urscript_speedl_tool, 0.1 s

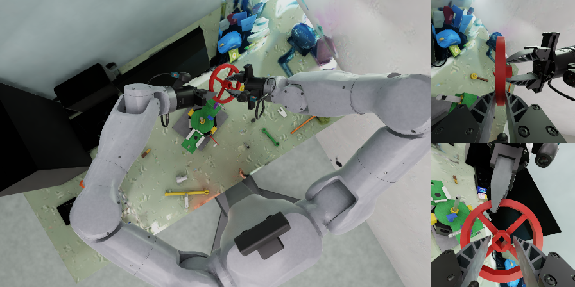R 42 875 233, -78 56 26, -15 -59 80, 35. L -4 872 197, 80 56 24, 60 -69 -39, 12. Camera 1154, 0 100 4, 100 0 0

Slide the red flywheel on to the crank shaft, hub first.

speedl(in_tool([0.000, -0.004, -0.010, 0.00, 0.00, 0.00]), a=5) # right
rq_move(146) # right
speedl(in_tool([0.000, 0.000, 0.000, 0.00, 0.00, 0.00]), a=5) # left
rq_move(255) # left
